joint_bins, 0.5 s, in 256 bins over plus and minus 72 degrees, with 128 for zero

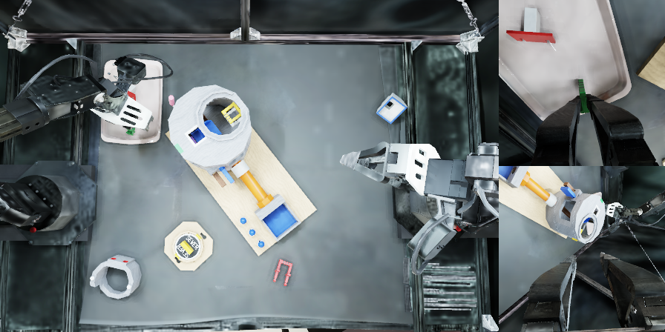R joints -12 -38 23 3 58 -93, 61 -161 356, 12 71 -69, 11 69 72, 28. L joints 47 -2 42 0 50 -21, 196 283 47, -1 0 -100, -38 -92 0, 5. Camera 7 6 846, 10 -2 -99, 0 -100 2

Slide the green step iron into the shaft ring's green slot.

125 135 133 140 105 183 75 127 121 101 117 145 134 0
